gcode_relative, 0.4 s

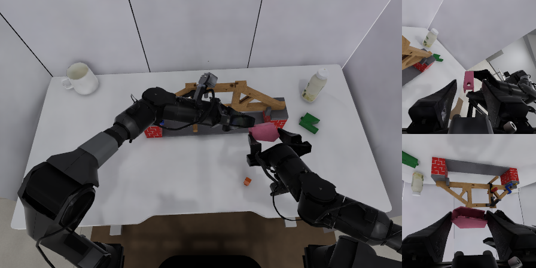R 267 -123 265, 83 22 -51, -25 97 2, 69. L 300 -68 297, -1 -96 -27, -62 -20 76, 53. Camera -5 23 834, 44 2 -90, 1 -100 -2

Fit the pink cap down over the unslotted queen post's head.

T1 G91 G1 X0.0 Y0.0 Z0.4 A-0.2 B-0.1 C0.2 S28.1
T2 G91 G1 X0.2 Y-8.8 Z-2.2 A-0.3 B0.1 C0.2 S52.8
